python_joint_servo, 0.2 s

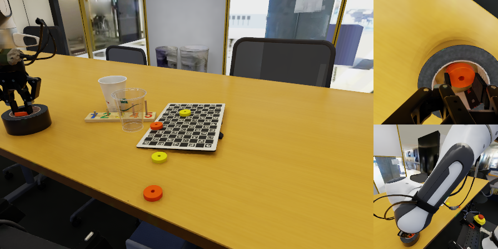R joints 22 13 13 -131 -7 143 16, 427 306 59, -1 -2 -100, -42 91 -1, 35. Camera -6 -369 332, 83 34 -44, 37 -93 -1
arm.servo_j([0.392, 0.228, 0.228, -2.289, -0.128, 2.501, 0.277])
arm.gripper.move(0.035)

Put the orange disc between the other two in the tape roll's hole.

arm.servo_j([0.398, 0.285, 0.220, -2.255, -0.149, 2.536, 0.290])
arm.gripper.move(0.000)
